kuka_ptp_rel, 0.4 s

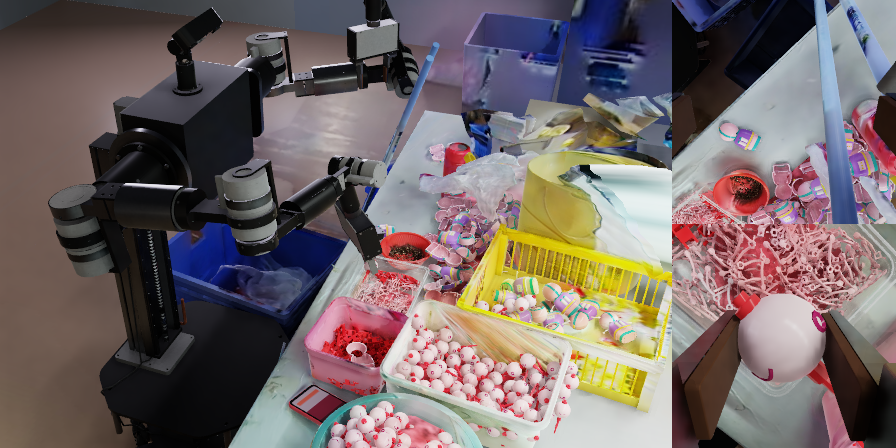R joints 9 89 -5 -79 90 74 37, 489 -67 150, 22 18 -96, 67 -74 1, 30. L joints -5 63 -68 -110 -138 150 108, 306 495 360, 2 1 -100, 66 75 2, 74. Camera 921 -1469 1271, -29 77 -56, 94 35 0

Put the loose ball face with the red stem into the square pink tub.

R: PTP_REL {A1 1.87, A2 -11.42, A3 -3.96, A4 -2.41, A5 6.91, A6 -5.56, A7 -19.02}
R: GRIP(18.9)
